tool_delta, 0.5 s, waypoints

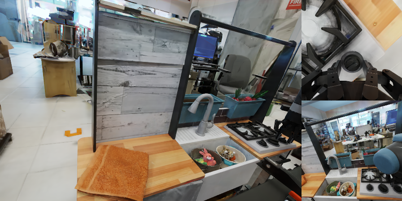R 762 360 640, 0 100 -1, 92 0 -40, 44. Camera 504, 6 37 93, 99 -15 0

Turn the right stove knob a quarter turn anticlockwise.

R500500498500500500492
